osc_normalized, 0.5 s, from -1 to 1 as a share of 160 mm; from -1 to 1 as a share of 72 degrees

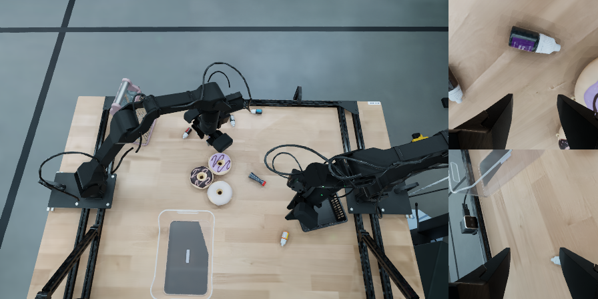R -103 -166 185, -34 56 -75, 78 -28 -56, 40. L 177 88 60, -12 13 -98, -71 -70 0, 34. Camera -295 20 1034, 41 0 -91, 1 -100 0

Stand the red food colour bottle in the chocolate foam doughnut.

[0.000, 0.000, 0.000, 0.000, 0.000, 0.000, -0.01, 0.351, 0.324, 0.001, 0.000, 0.000, 0.162, 0.14]
